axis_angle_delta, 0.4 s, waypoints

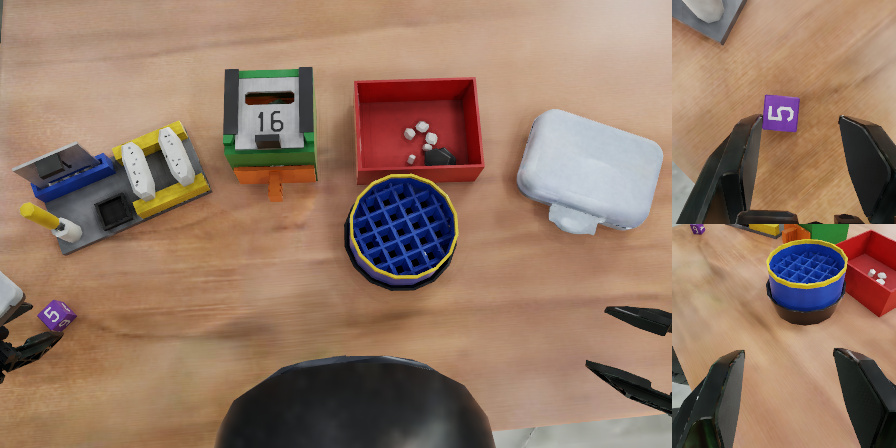R 130 -234 156, 44 80 -40, 85 -52 -10, 49. L 178 339 57, 34 -35 -87, -66 -75 5, 44. Camera 113 16 689, 25 -1 -97, -4 -100 0

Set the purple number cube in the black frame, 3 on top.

right position: 0.0 0.0 0.0; rotation: 0.54 -0.73 -0.41 0.1; gripper: 5.0
left position: 0.1 2.1 -1.1; rotation: -0.65 -0.64 -0.42 16.0; gripper: 4.4
